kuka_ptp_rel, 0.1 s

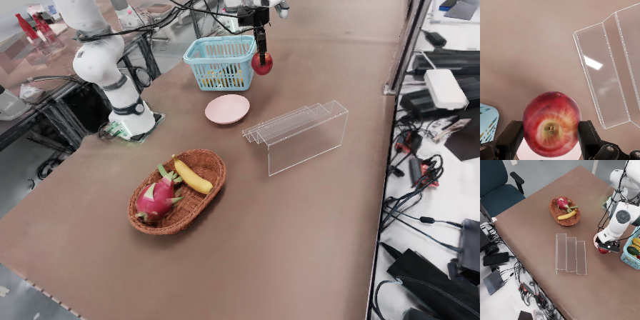R joints 22 5 4 -116 -1 120 -1, 509 252 240, -1 0 -100, 48 -88 0, 61. Camera 880 -591 706, -38 57 -73, 90 41 -15

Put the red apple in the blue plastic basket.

PTP_REL {A1 0.26, A2 -0.98, A3 0.26, A4 -0.81, A5 0.05, A6 -0.10, A7 -1.46}
GRIP(20.8)
